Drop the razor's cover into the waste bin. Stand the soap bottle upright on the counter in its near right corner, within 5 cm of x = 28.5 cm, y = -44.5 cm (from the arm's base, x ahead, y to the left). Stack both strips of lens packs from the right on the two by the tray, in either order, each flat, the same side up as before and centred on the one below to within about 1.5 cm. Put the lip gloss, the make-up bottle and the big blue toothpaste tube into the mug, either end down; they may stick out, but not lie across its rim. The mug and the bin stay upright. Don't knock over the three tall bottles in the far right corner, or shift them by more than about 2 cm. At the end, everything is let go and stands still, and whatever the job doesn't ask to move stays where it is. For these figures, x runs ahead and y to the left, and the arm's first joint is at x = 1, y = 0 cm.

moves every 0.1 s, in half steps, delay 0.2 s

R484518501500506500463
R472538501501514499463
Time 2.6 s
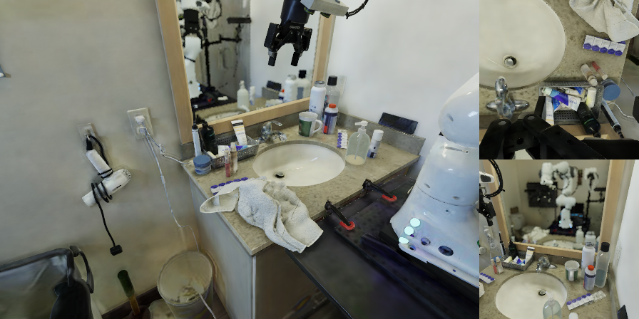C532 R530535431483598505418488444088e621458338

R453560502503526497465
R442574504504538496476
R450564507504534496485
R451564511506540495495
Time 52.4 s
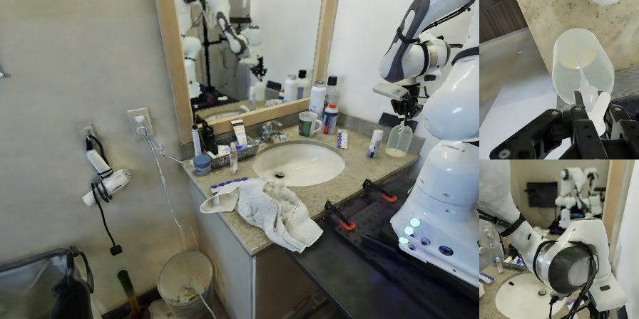C532 R666599469526597502479503598019e615463383

R501504501506500500490
R501504501506500500490
hold
hold
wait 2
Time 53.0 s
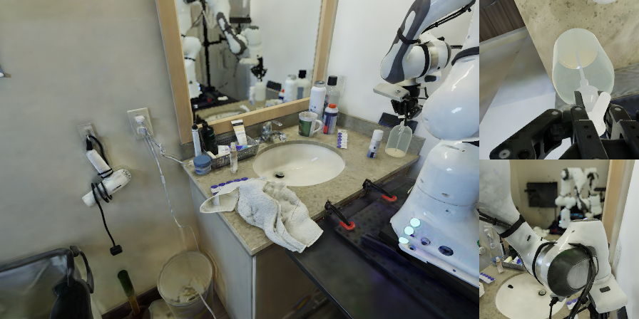C532 R666599470526597504479502598019e616463383

hold
hold
hold
hold
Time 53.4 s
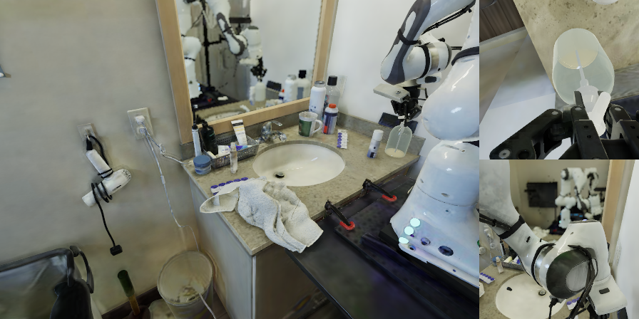C532 R666599469526597505479501598019e616463383

hold
hold
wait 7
R499498499501500501534
R499498499501500501534
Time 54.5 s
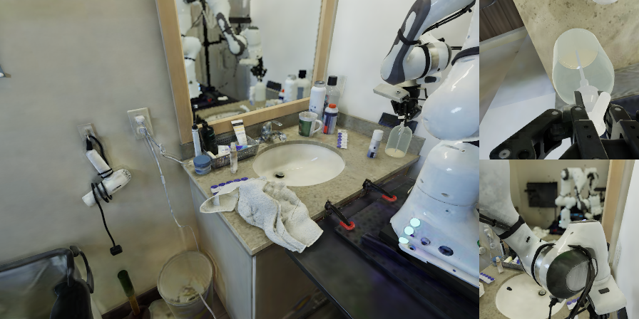C532 R666599469526596505479501598019e616463383

R499498499501500501534
R499498499500500500524
R499500499500500500515
R499500499500500500506
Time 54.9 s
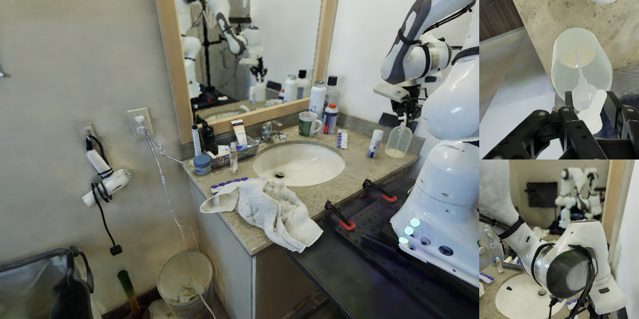C532 R666599470526596505479501598042e616463383

hold
hold
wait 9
R496478498500500500515
R493456498500500500515
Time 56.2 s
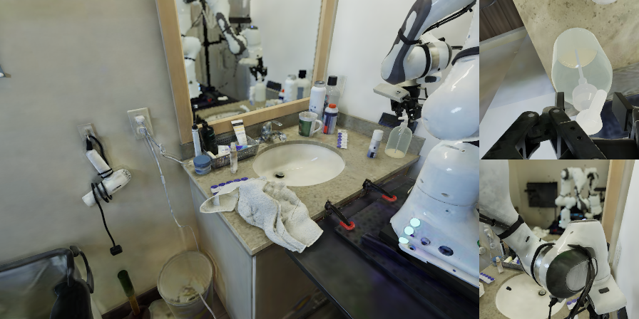C532 R666599470526596505479501598053e616463382

R489430494499498501513
R485410489
R472418466494486511500
R462432445492476518500
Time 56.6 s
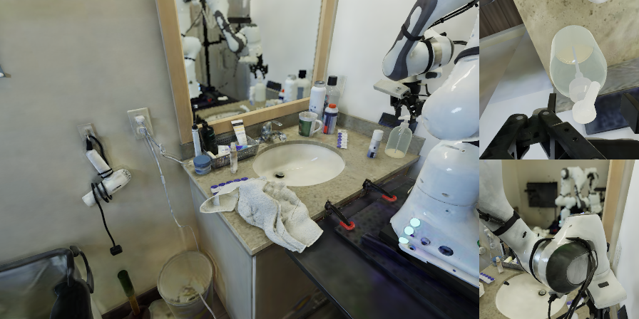C532 R665594470527596506478500598068e617461378

R452460425489464523500
R446484412487456528500
R440504406484454530500
R439516407484452533500
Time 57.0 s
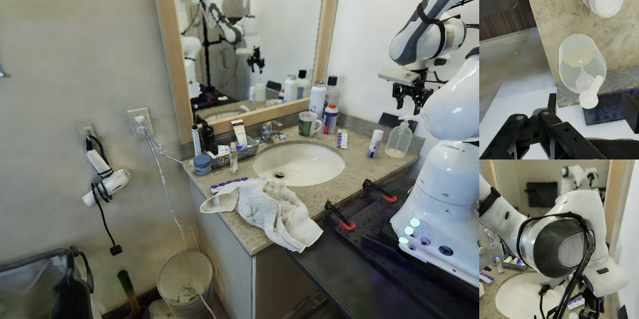C532 R661585464520598506468501595068e622458364

R438530413482454534500
R442540417483454532500
R455532441487466525500
R461540447485468522500
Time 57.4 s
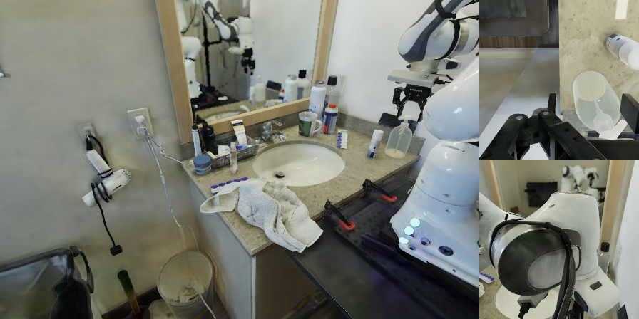C532 R654588451507600501447503585068e627458354

R465548448483468523500
R472546453483472520500
R477554451482472519500
R482562447481470517500
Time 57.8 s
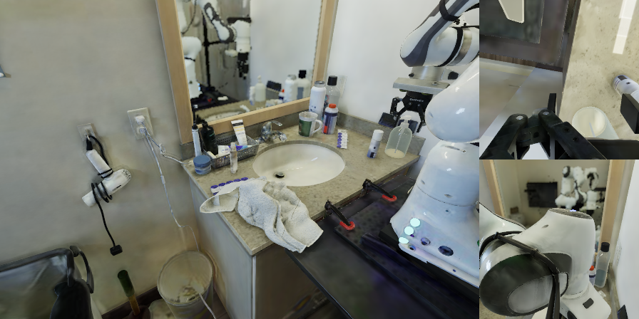C532 R648594442497600495433502574068e630458352

R484560450481472514500
R493560442482472513500
R499558436481474512500
R503556428482474513500
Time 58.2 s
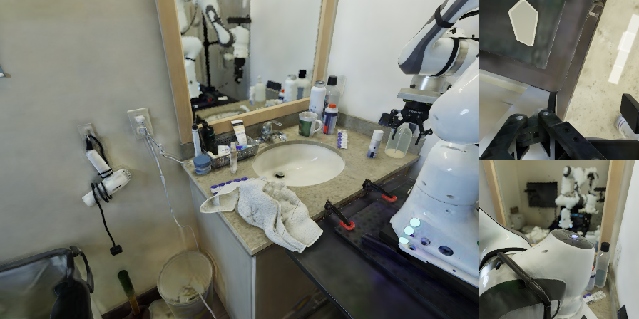C532 R644602433489599487423500563068e629458356

R506540449487482509500
R513532445490486506500
R516524446491488505500
R517520442491488505500
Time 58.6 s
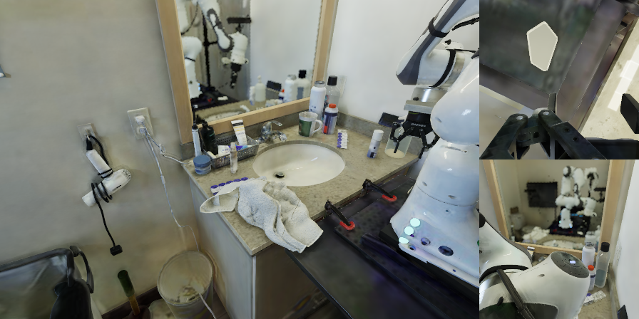C532 R643610422486596478416500553068e627458361

R522516443493490504500
R522510459494492503500
R522506467497494503500
R520502474
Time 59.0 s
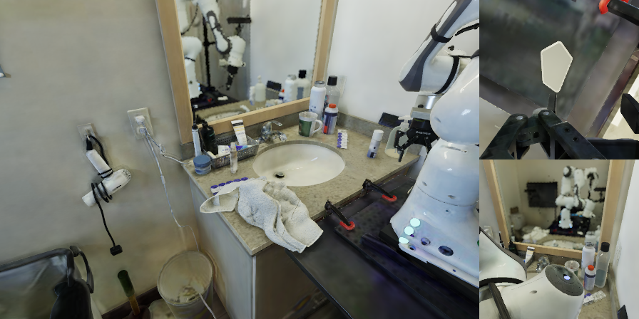C532 R643613413485595472413500549068e627458361

R520500474
R518498478500498503500
R515498484e507500483
R514496485
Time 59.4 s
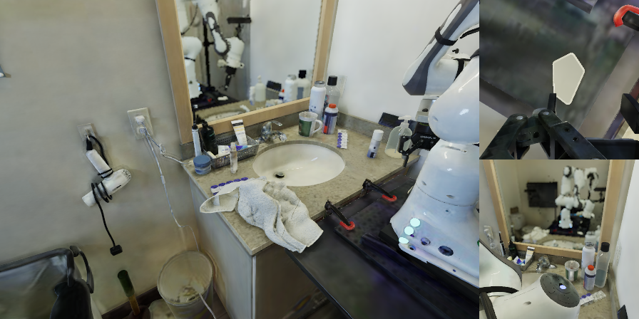C532 R644614408486594470411501546068e628458360

R514496485500498503500
R514496485
R512496492
R511494498
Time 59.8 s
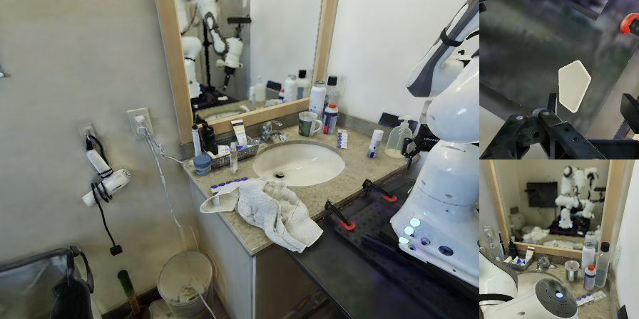C532 R645615405485594469411501546068e629458358

R511494501
R513494502
R513494502
R513494502
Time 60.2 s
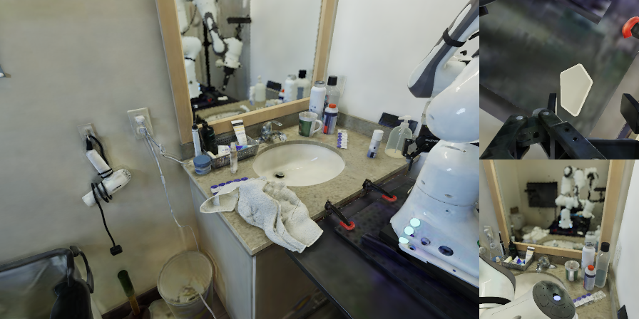C532 R645615404485594469411500546068e630458357

R511494503
R511494503
R511494503
R511494503
R511494503
R508496503
R507496505
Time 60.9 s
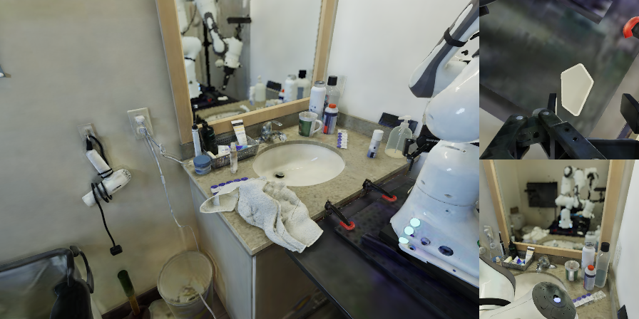C532 R645615404484594470411500546068e630458357

R504496502
R501496501
R503498500
hold
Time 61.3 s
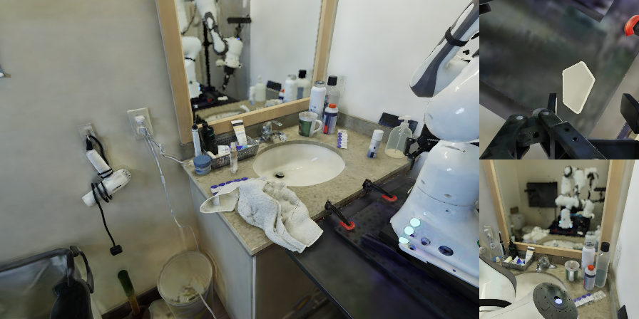C532 R646615404484594470411499546068e630458357

hold
hold
hold
hold
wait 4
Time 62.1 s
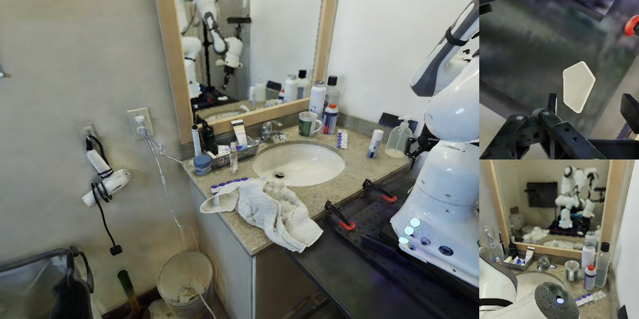C532 R646614404484594470411500545068e630458357

hold
R495518494
R492536488
R488556481
R491568478
R503564476498498491500
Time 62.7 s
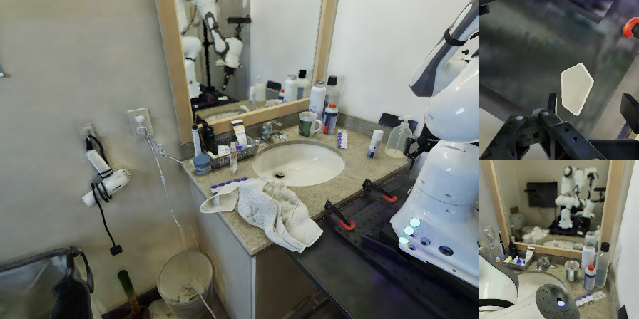C532 R645615404482594470411497546068e628459359

R514560477496498487500
R517552480496498487500
R517546483498498489500
R518536484499498490500
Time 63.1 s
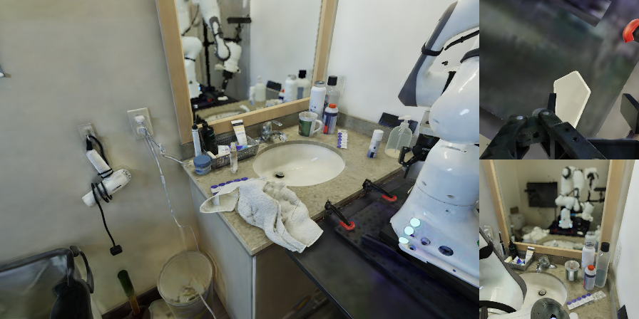C532 R642623402480593470411496546068e621460372

R521530487500500492500
R520526490502500493500
R517526492502502493500
R517526492502502493500
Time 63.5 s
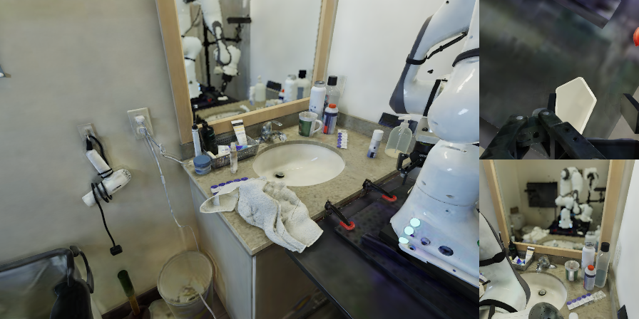C532 R641627400482593468411498545068e615462381

R517528492502502493500
R519522494502500493500
R522518494502500493500
R520512495503502492500
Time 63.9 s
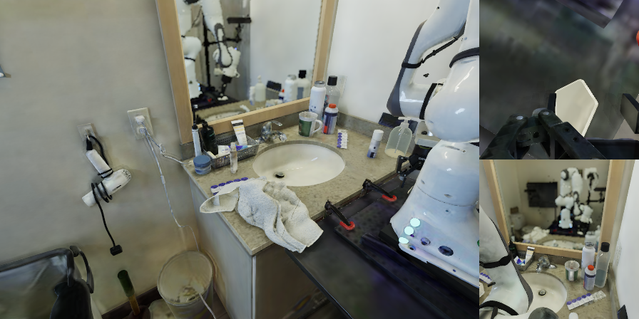C532 R641629399481593468411497545068e614464385

R519510497503502492500
R517508498503502492500
R516508497502502493500
R516508497502502493500
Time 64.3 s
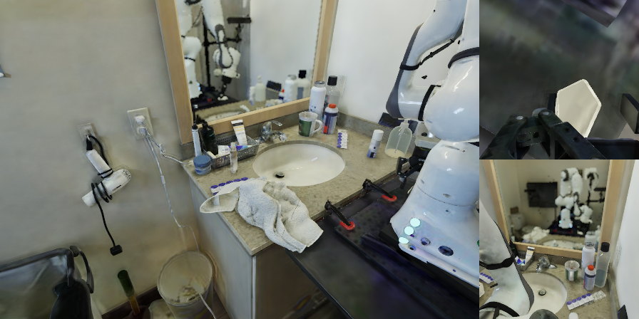C532 R641630399482593468410498545068e614465387

R516508497502502493500
R516508497502502493500
R516508497502502493500
R514508495502502493500
R510506494
R505504493
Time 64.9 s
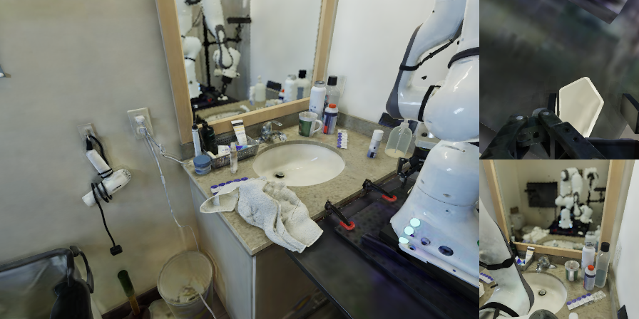C532 R643631399483594469411499545068e613465387

R502502496
hold
hold
hold
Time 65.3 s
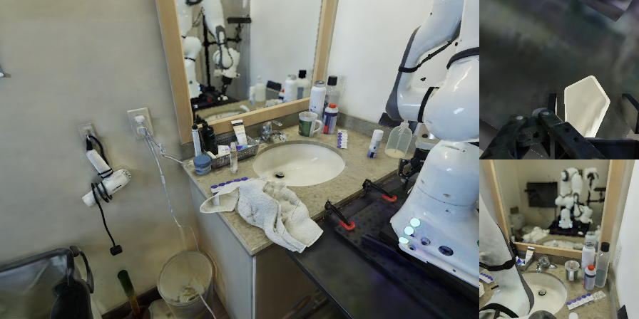C532 R644631399484594469411500545068e613466389

hold
hold
R499500496
R497498497
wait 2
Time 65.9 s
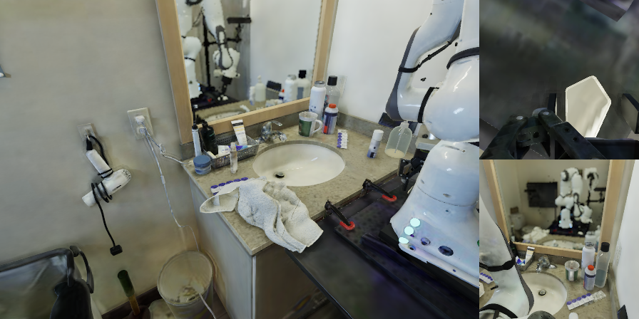C532 R644631398485594469411501545068e613466389

hold
hold
R497498503501500501460
R499498501501500501460
R497498503501500501461
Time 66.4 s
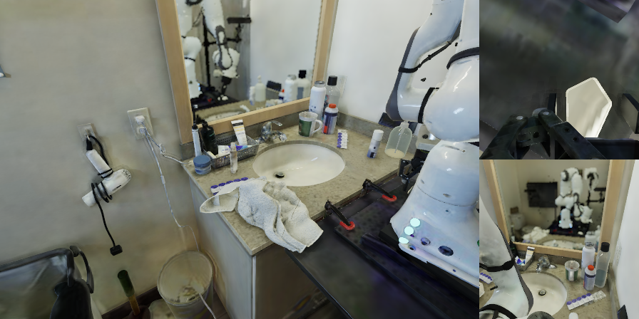C532 R644632398485594469411501545067e613466389

R497498503501500501471
R499498501501500501480
R499498501500500500481
R499498501500500500481
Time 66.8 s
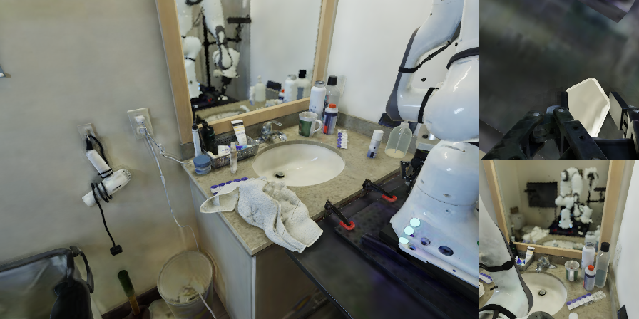C532 R644631398485594469411501545046e613466388

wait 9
R498482510
R498464518
R493444531
R481432539503502506490
R451422557504500507490
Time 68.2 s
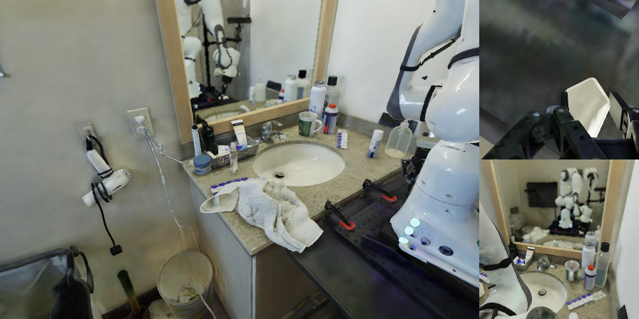C532 R646629400488594468410503544046e614464385

R428416572505498509490
R413422577508496509490
R414432574507494507490
R421442568505492503490
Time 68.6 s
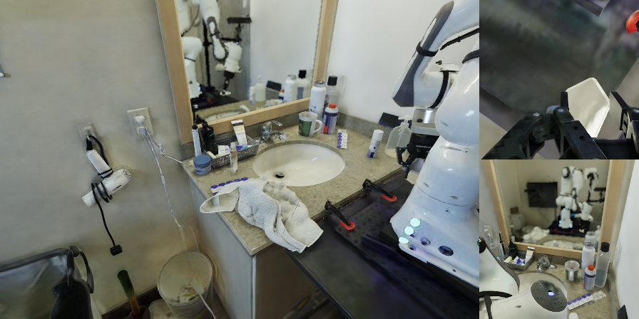C532 R641620407489595469409503541046e622459369

R446458545500494500490
R451462541497492497490
R451462541496492496490
R443458548497490494490
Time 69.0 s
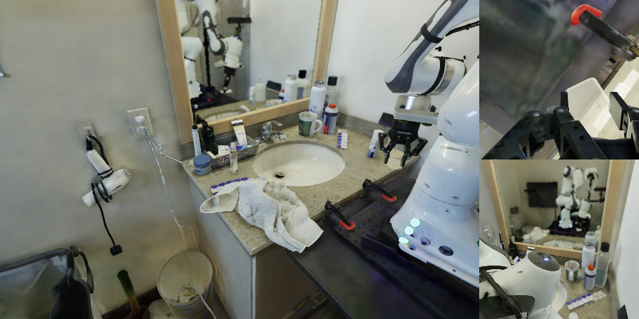C532 R628613417487596474407497537046e629459359

R455466540497492494490
R448466535497492497490
R440468532497492497490
R427464533497492497490
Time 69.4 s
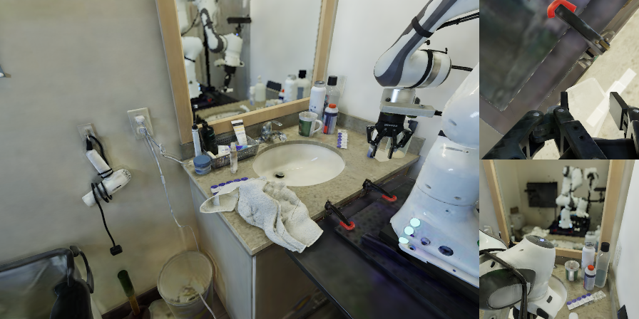C532 R620608423490596476405498532046e629458358

R439470525496494498490
R431472519497494500490
R425474516497494500490
R413474513497494500490
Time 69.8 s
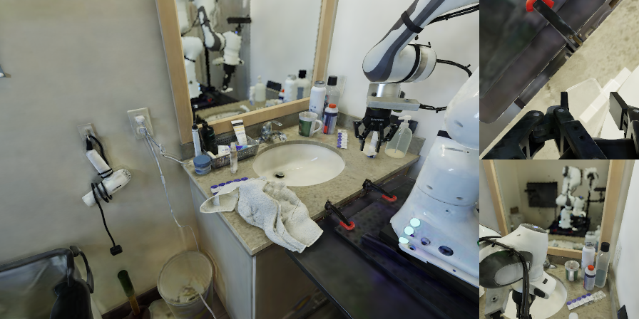C532 R610605428492597477404499527046e628458358

R430478509
R428482503496496498490
R422484497497496497490
R410484495497494497490
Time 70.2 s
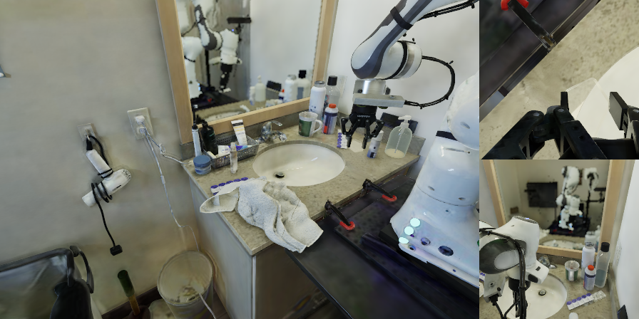C532 R599602430493598479403498523046e626458359

R427486496
R424490496497496500490
R421492493499496499490
R411494491499496499490
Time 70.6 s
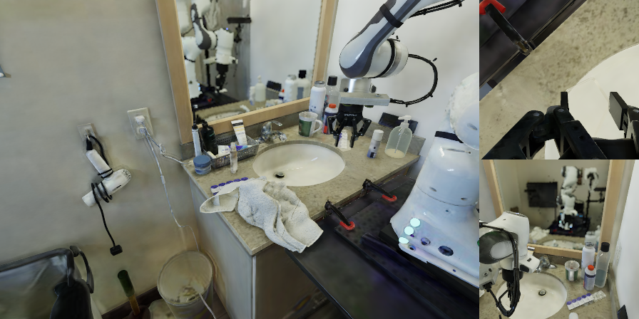C532 R588601429495598480402499519046e625458359

R427496493
R424500493500496497490
R421502495500496497490
R408504493500496497490
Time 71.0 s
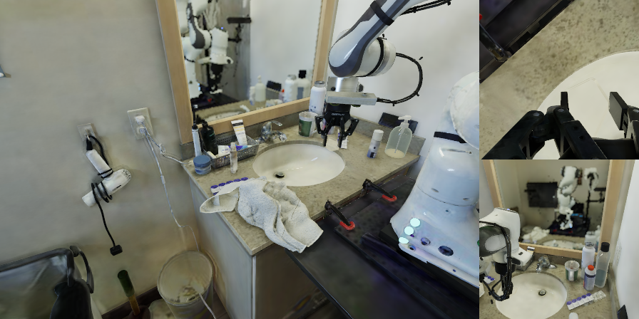C532 R576599427495598481401498516046e623458360

R427506496
R425508497500496494490
R419510497500496494490
R408510496502494496490
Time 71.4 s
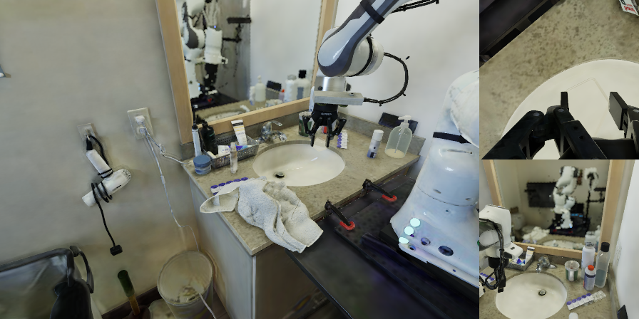C532 R565598425495598482401497513046e620457361

R425512497500496494490
R422514497500496494490
R418514495500496494490
R405512493500496494490
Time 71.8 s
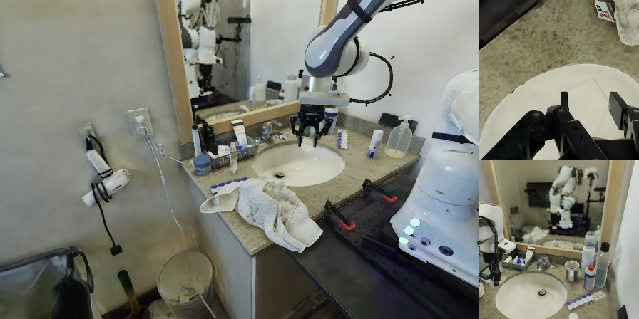C532 R553597423495599484400497509046e615457362

R422514494500496494490
R418514493500496494490
R414516494500496494490
R403516490500494494490
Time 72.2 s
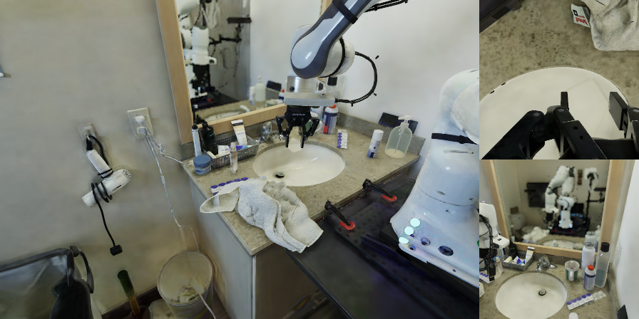C532 R542596421496599486400497506046e609457363

R420518494
R415520492499496496490
R411520491499496496490
R401518489499494496490
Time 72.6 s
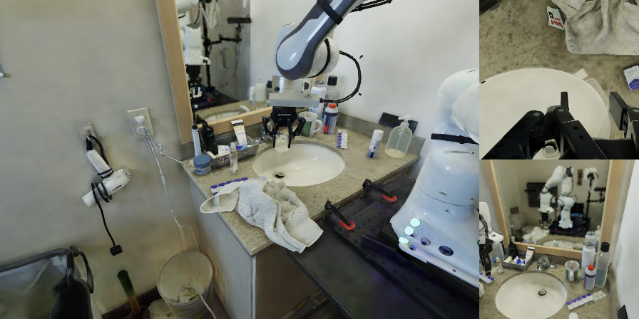C532 R531595420497599489400497502046e603458364

R417520488499496496490
R414520485497496494490
R412522485497496494490
R400520482499494493490
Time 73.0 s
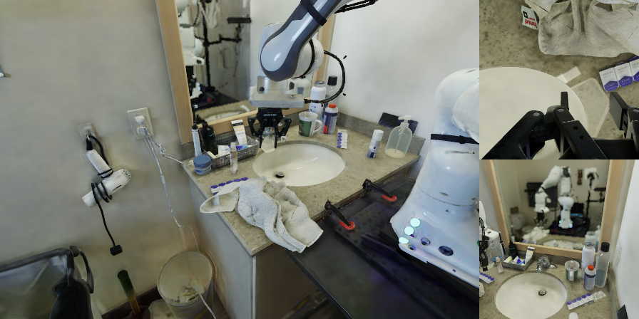C532 R519594419496600491400496499046e596459364

R420522483496496493490
R418524480496496493490
R415524480496494493490
R404522476496494493490
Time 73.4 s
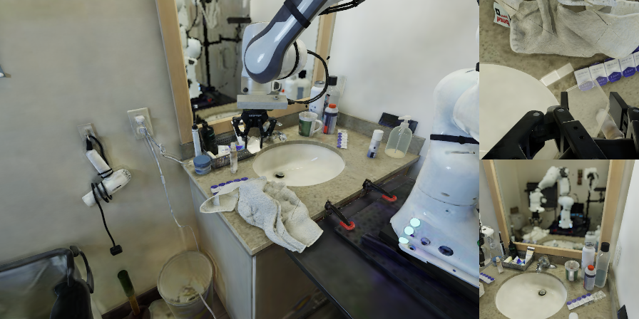C532 R507593418496600494400496496046e589461364

R421522477495496491490
R416526475495496491490
R414530475495494491490
R405530475495494491490e418544519
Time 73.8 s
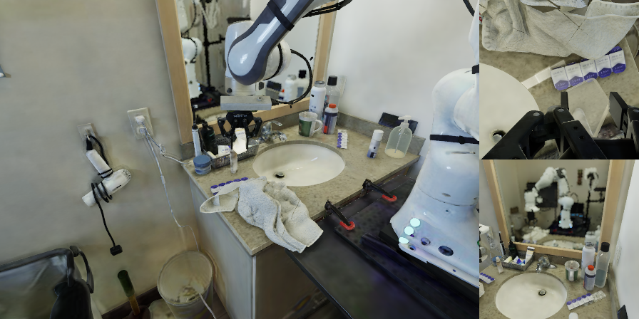C532 R496593416496600496400496493046e582464364

R422532476494494490490e428540519
R419538478494494490490
R419542484496494490490
R410544486498494489490
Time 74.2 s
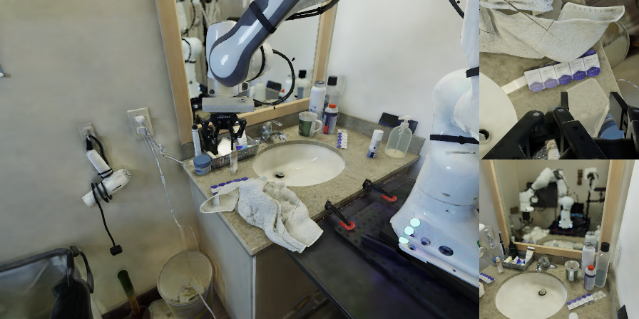C532 R484592414496600497401495490046e576467365

R429544486498494489490
R426550486498494489490
R420556486498494489490
R409560482498494489490
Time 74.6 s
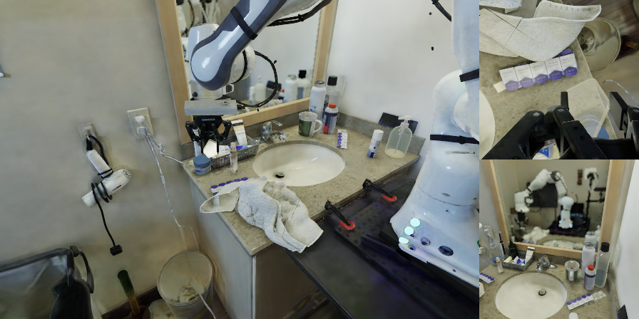C532 R472593413496600498401495487046e568471366

R427558482498494489490
R426566483498494489490
R423572483498494489490
R415576482496494490490
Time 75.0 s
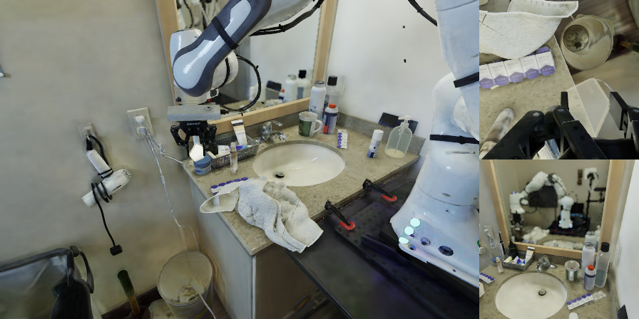C532 R461596412496600499401496485046e560478367

R432568483496494490490
R430576485496494490490
R431578486496496490490
R433578485496496490490
